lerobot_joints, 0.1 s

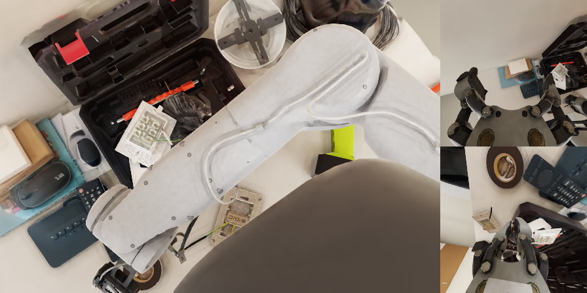R joints 0 -95 -20 -86 -13 -14 73, 278 95 94, 1 -2 -100, 94 35 1, 6. L joints 79 -53 -112 -124 36 -5 -76, 458 350 343, 79 -21 -58, -25 -97 1, 121. Camera 193 18 1012, 16 -10 -98, -54 -84 0
{"right_j1.pos": 0.0, "right_j2.pos": -95.2, "right_j3.pos": -20.5, "right_j4.pos": -86.2, "right_j5.pos": -13.5, "right_j6.pos": -13.8, "right_j7.pos": 72.8, "right_grip.pos": 5, "left_j1.pos": 79.1, "left_j2.pos": -53.0, "left_j3.pos": -112.1, "left_j4.pos": -124.5, "left_j5.pos": 36.3, "left_j6.pos": -4.8, "left_j7.pos": -76.4, "left_grip.pos": 100}

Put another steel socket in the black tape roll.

{"right_j1.pos": -3.0, "right_j2.pos": -105.4, "right_j3.pos": -20.9, "right_j4.pos": -78.7, "right_j5.pos": -12.5, "right_j6.pos": -11.8, "right_j7.pos": 72.6, "right_grip.pos": 0, "left_j1.pos": 79.1, "left_j2.pos": -53.0, "left_j3.pos": -112.1, "left_j4.pos": -124.5, "left_j5.pos": 36.3, "left_j6.pos": -4.8, "left_j7.pos": -76.4, "left_grip.pos": 100}
